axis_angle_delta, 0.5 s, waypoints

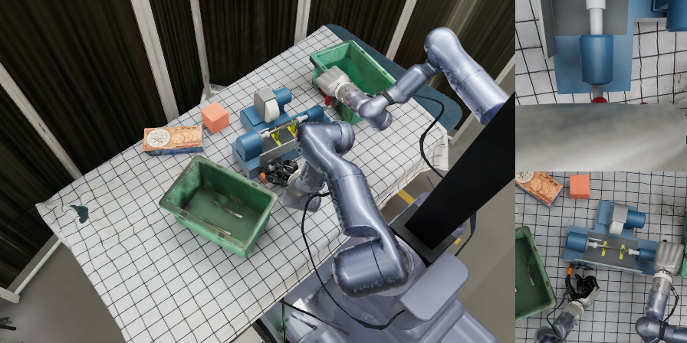R 485 -235 159, 9 -3 -100, 98 -19 9, 22, tips -12 95 116, -28 115 142, -27 72 89, -41 85 76, -54 84 63. L 421 70 61, 74 53 -42, 6 -68 -73, 33, tips 2 97 116, 18 126 137, 22 85 85, 38 88 75, 62 88 84. Camera -26 490 1081, 41 -34 -85, -63 -77 0

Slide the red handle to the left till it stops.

right position: 0.1 0.7 -0.1; rotation: 0.77 0.03 0.63 1.3; gripper: 0.7; ring: 0.0 0.0 0.0; little: 0.0 0.0 0.0
left position: 1.0 1.0 -0.8; rotation: 0.74 -0.05 -0.67 0.8; gripper: 4.0; thumb: 0.0 0.0 0.0; index: 0.0 0.0 0.0; middle: 0.0 0.0 0.0; ring: 0.0 0.0 0.0; little: 0.0 0.0 0.0
